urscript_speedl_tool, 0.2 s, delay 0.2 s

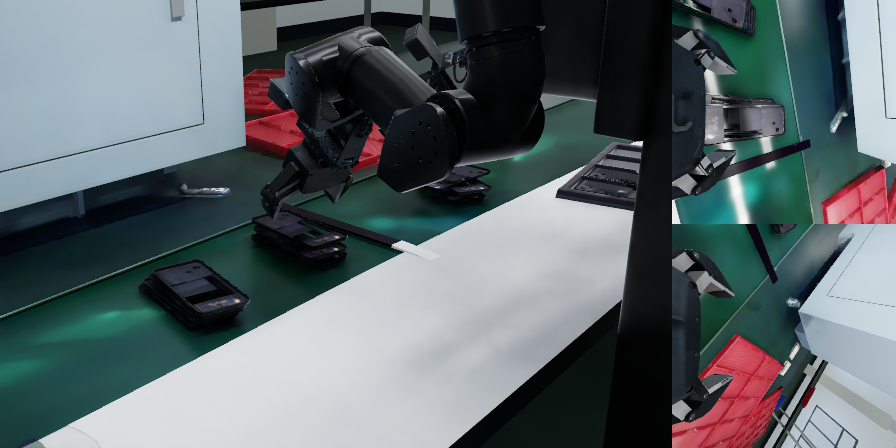R 82 373 1536, -80 47 37, 19 -38 91, 107. L -58 436 1205, -32 86 39, 78 0 63, 107. Camera 502, 0 35 94, 100 0 0

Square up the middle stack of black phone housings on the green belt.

speedl(in_tool([-0.003, -0.013, 0.003, 0.04, -0.09, -0.18]), a=5) # right
rq_move(0) # right
speedl(in_tool([-0.027, 0.018, 0.007, 0.01, -0.13, -0.01]), a=5) # left
rq_move(0) # left
